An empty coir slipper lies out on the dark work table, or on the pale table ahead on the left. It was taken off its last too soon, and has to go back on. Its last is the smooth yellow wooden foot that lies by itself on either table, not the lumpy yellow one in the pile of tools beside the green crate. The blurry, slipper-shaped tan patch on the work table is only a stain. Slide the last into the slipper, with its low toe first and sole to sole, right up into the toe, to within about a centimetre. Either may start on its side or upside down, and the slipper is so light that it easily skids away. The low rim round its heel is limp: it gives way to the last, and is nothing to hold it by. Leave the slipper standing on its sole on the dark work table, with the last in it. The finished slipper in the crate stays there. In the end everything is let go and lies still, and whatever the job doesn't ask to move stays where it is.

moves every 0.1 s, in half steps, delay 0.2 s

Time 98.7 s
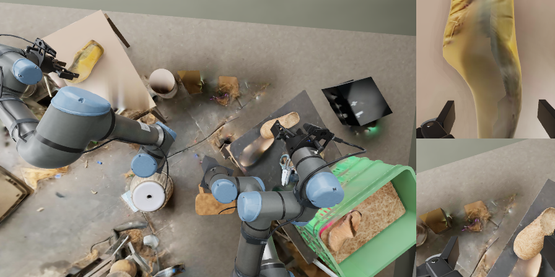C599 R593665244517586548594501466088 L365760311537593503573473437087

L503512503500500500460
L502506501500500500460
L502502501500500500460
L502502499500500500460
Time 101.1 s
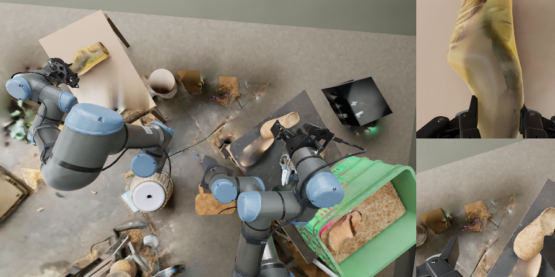C599 R593665244517586548594501466088 L368757313514588544553531421039

L506504507534518520490
L508504506535518522490
L508504506534518520490
L508506506534516520490
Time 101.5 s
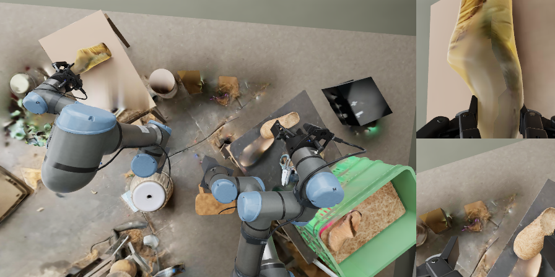C599 R593665244517586548594501466088 L370758314509578562538555425039

L508508508534516520490
L508510508535516522490
L510512508535518522490
L508512506530516519490
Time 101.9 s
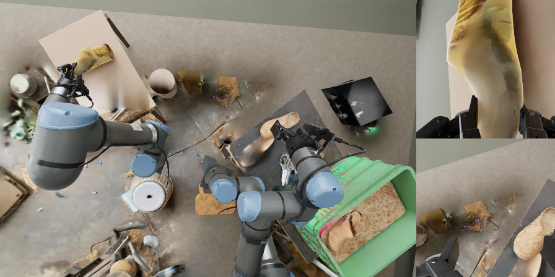C599 R593665244517586548594501466088 L371759316508562578520576438039

L507510504527514515490
L505508503517510510490
L504508501514508506490
L502504501505504505522
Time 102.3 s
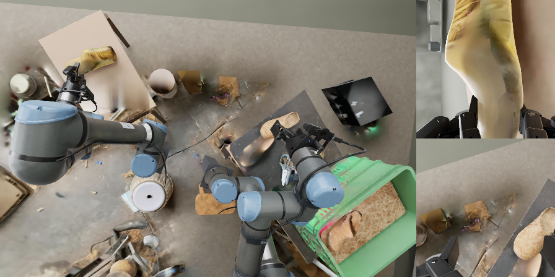C599 R593665244517586548594501466088 L373761317509547588505588452039

L500504500503500503522
L498502501500498500522
L500500500500500500516
hold
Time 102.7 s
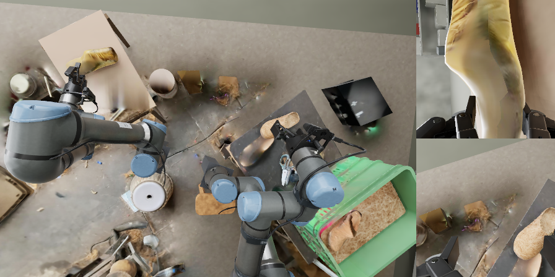C599 R593665244517586548594501466088 L373761317510544589501590456045

hold
hold
hold
hold
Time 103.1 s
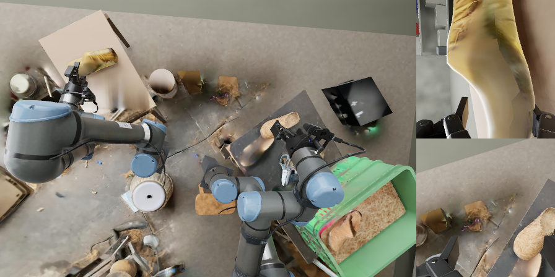C599 R593665244517586548594501466088 L374761317510544589501590456061

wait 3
L497484480
L495468458
L489456443
L487456444502498499500
L469450448502490499526
L453444451504484499526
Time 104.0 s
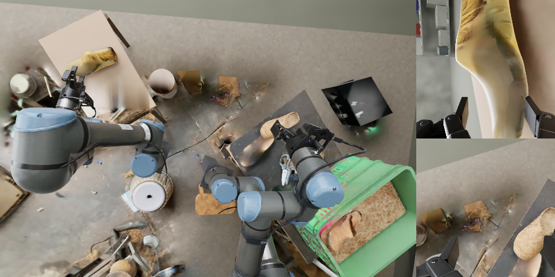C599 R593665244517586548594501466088 L372756310510544589501590456061

L430438455504476501525
L419436456506472500512
L412434458506470500500
L411434456508470500500
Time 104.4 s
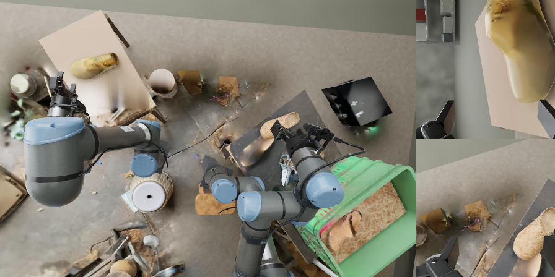C599 R593665244517586548594501466088 L363745302501542591506591458087

L409434456506470500500
L411434456506470500500
L412434458506470500500
L411434456508470500500
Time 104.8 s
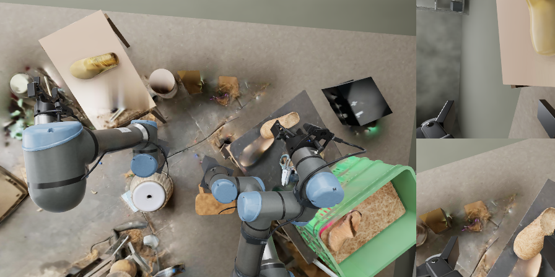C599 R593665244517586548594501466088 L347733294483538591513592464087

L443458472504480501500
L475486486502492499500
hold
hold
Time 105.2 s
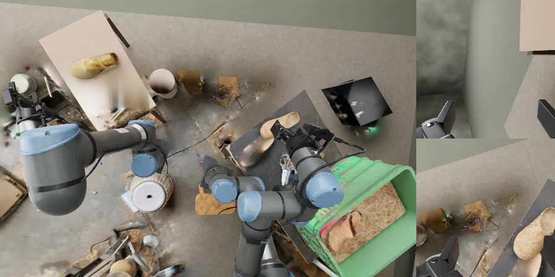C599 R593665244517586548594501466088 L334723288469534589517594470087

hold
hold
hold
hold
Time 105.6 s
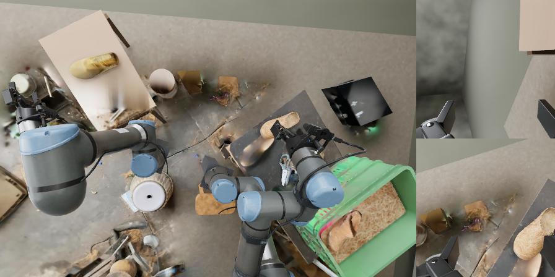C599 R593665244517586548594501466088 L334723287469534589517594470087

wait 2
R497500505
R487496522500502506500
R470492550501504512500
R451488578501506518500
R432490601500506523500
R413492623497508528500
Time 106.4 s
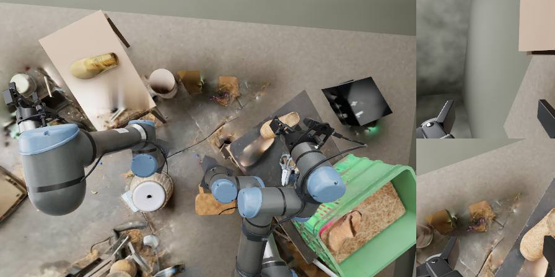C599 R590664249514587548593505464088 L334724287469534589518594470087

R393496641494510533500
R370504656491512536500
R348514666488514539500
R325526670484514542500
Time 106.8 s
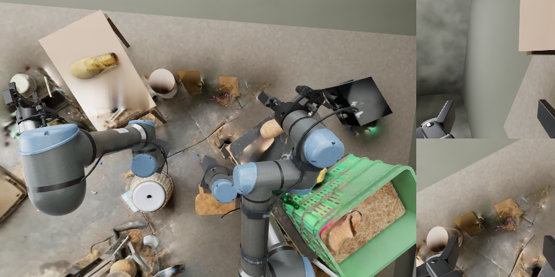C599 R573663272500589546589521459088 L334724287469534589518594470087

R304540670481516543500
R284556665478518541500
R263574656473520538500
R248590639469520538500
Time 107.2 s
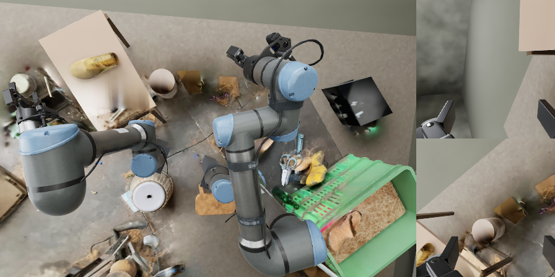C599 R541668303481591537576538448088 L334724287469534589518594470087

R238606617464518535500
R232622596461518533500
R231634571458518528500
R237642547457520524500
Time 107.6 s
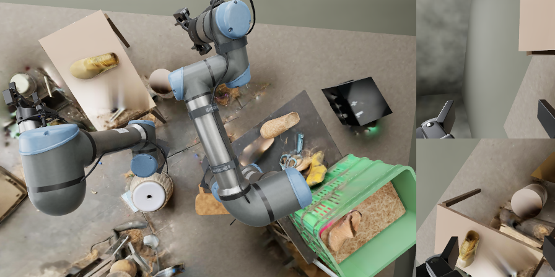C599 R494685327463590522559541431088 L334724287469534589518594470087

R249648523457518518500
R262652503459518515500
R282648485460514513500
R306642472461514509500
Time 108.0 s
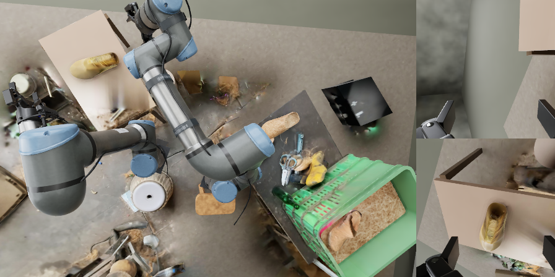C599 R452707336452588506546531417088 L334724287469534589518594470087

R332628463466512505500
R362614459472510504500
R392594461476508502500
R421570470482504501500
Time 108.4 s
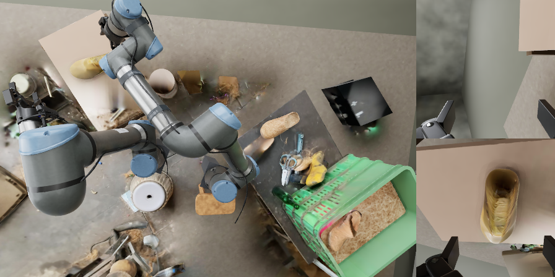C599 R413736330446584488536510407088 L334724287469534589518594470087

R451542480487502499500
R479520491
R495508497
hold
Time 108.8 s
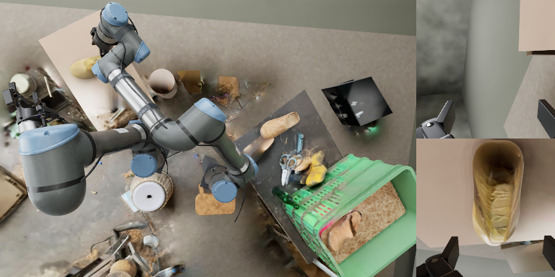C599 R399747325445582481534500406088 L334724287469534589518594470087

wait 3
R500504500
R500506500
R500506500
R500506500
R500506500
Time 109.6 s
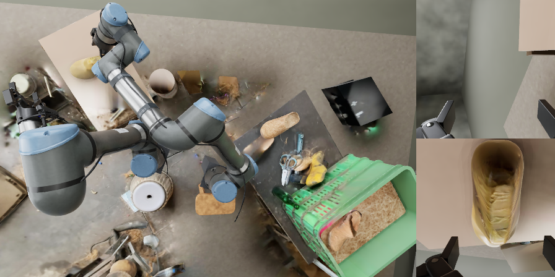C599 R399748325446581480533499406088 L334724287469534589518594470087

R500508500
R500506500
R500506500
R500506500
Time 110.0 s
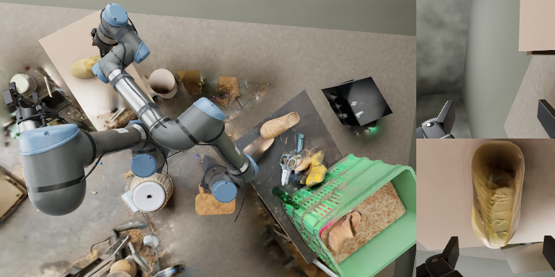C599 R399749325446581480533499406088 L334724287469534589518594470087

R500508500
R500508500
R500508500
R500506500
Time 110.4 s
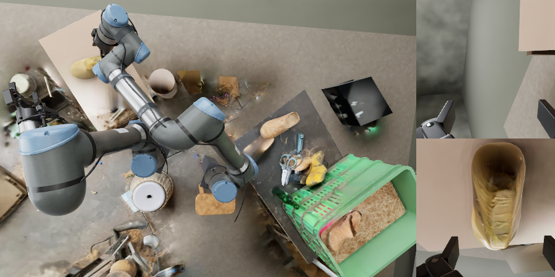C599 R399750325445581480533499406088 L334724287469534589518594470087

R502506499
R501506498
R500506500
R500506500
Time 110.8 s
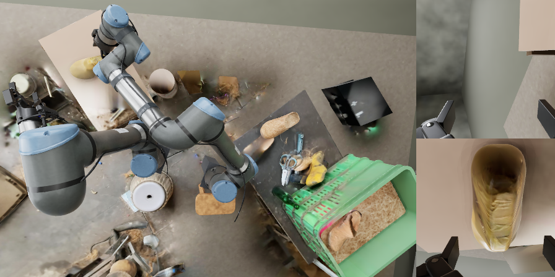C599 R399751325446581480533499406088 L334724287469534589518594470087

R498504501
R500504500
R500506500
R500506500
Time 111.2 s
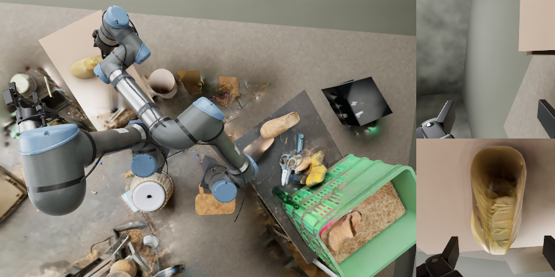C599 R399752325446581480533499406088 L334724287469534589518594470087

R500508500
R500506500
R500506500
R500506500
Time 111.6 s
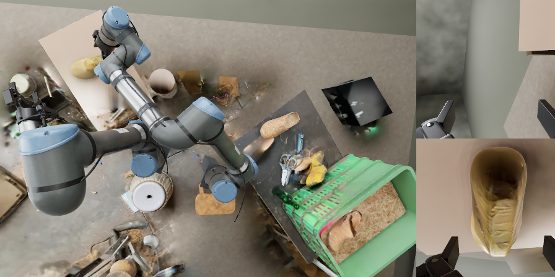C599 R399753325445581480533499406088 L334724287469534589518594470087

R500508500
R500508500
R500506500500498500500
R500506500
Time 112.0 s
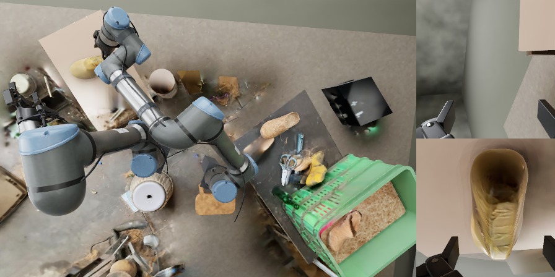C599 R399754325445581480533499406088 L334724287469534589518594470087

R500506500
R501504502
R501506502
R501506502
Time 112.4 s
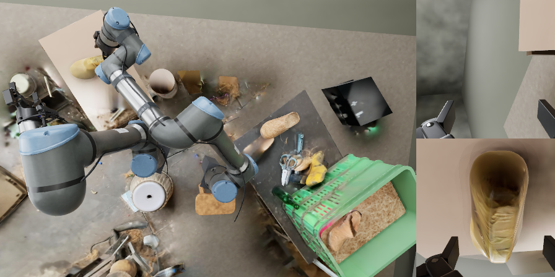C599 R399755325446581480534499406088 L334724287469534589518594470087

R501504502
R500506500
R500506500
R502506499
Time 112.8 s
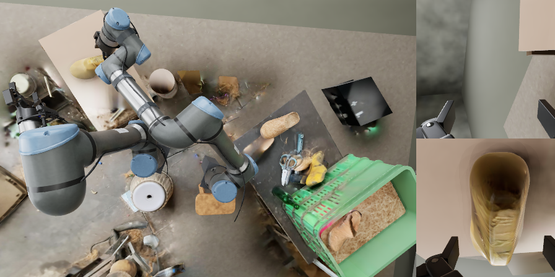C599 R399756325446581480534499406088 L334724287469534589518594470087

R502506499
R500506500
R501504502
R501506502
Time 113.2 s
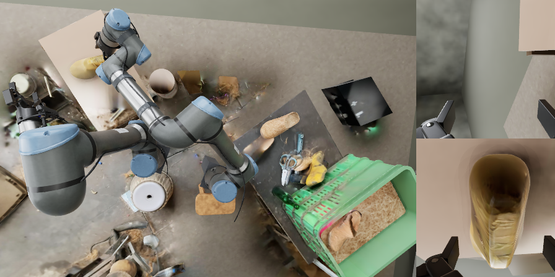C599 R399757325446581480534499406088 L334724287469534589518594470087

R501504502
R501504502
R501504502
R500506500
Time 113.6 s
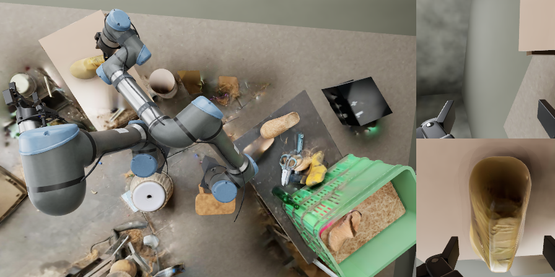C599 R399758325446581480534499406088 L334724287469534589518594470087

R500506500
R502506499
R502506499
R502506499
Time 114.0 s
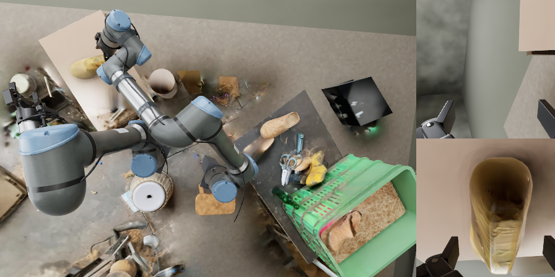C599 R399759325446581480534499406088 L334724287469534589518594470087

R501506502
R501506502
R501506502
R501504502
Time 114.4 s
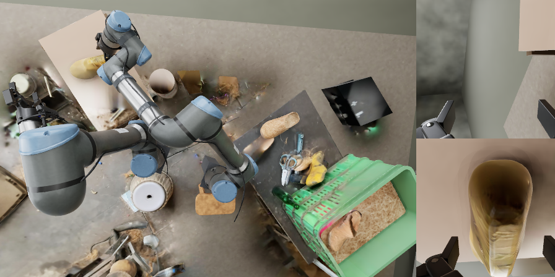C599 R399760325446581480534499406088 L334724287469534589518594470087

R501504502
R500506500
R500506500
R502506499
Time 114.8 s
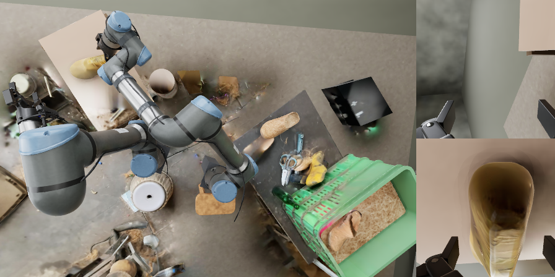C599 R399761325446581480534499406088 L334724287469534589518594470087

R502506499
R500506500
R501506502
R501506502
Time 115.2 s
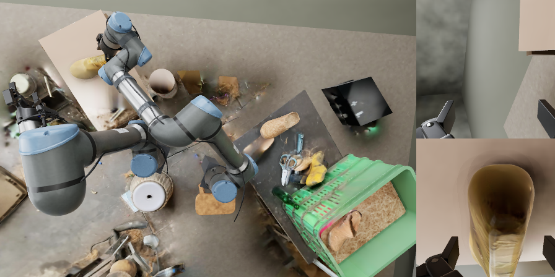C599 R399762325446581480534499406088 L334724287469534589518594470087

R501504502
hold
R501504502
R500506500
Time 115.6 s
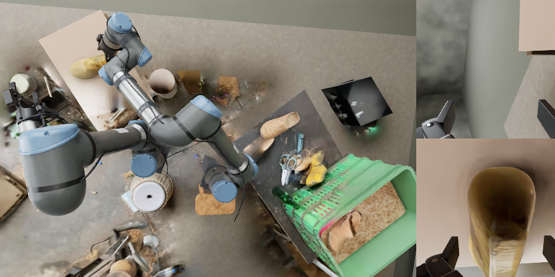C599 R399763325446581479534499406088 L334724287469534589518594470087

R500506500
R500506500
R502506499
R502506499
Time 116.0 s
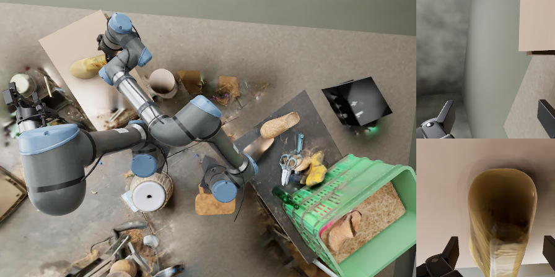C599 R399764325446581480534499406088 L334724287469534589518594470087

R500506500
R501506502
R501506502
R501504502
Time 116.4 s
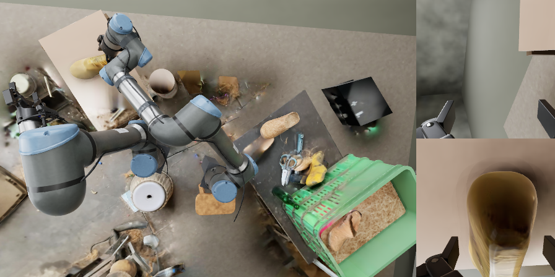C599 R399765325446581480534499406088 L334724287469534589518594470087

R501504502
R501504502
R501506502
R501506502
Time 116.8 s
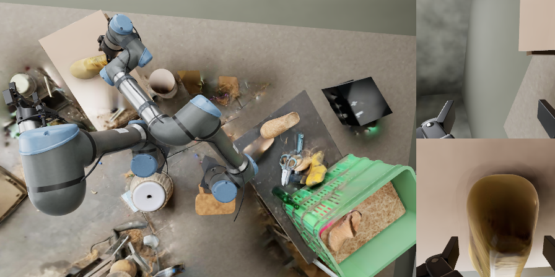C599 R399766325446581480534499406088 L334724287469534589518594470087

R501506502
R501504502
R500504500
R500504500
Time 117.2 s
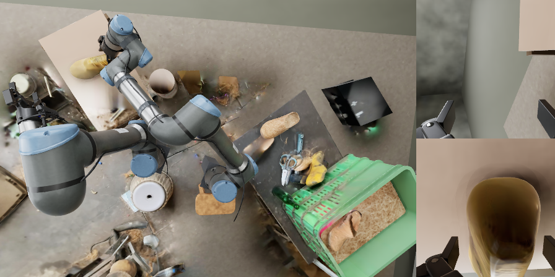C599 R399767325446581480534499406088 L334724287469534589518594470087

R500504500
R500506500
R502506499
R502506499
